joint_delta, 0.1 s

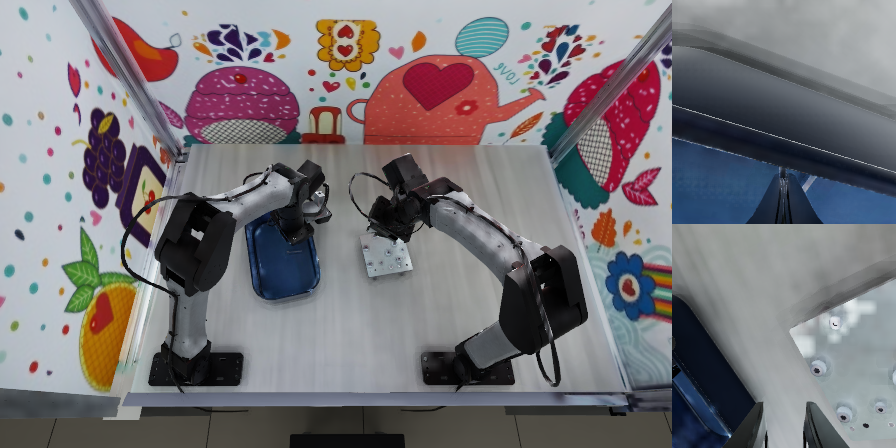R joints 27 92 67 -45 -16 52, 297 -98 122, 16 39 -91, -34 -84 -42, 20. L joints -33 119 86 -61 0 22, 311 100 35, -6 4 -100, -81 -58 3, 2. Camera -90 0 901, 46 -1 -89, 0 -100 1

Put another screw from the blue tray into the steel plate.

R540441456576453563501 L526463515493557767498
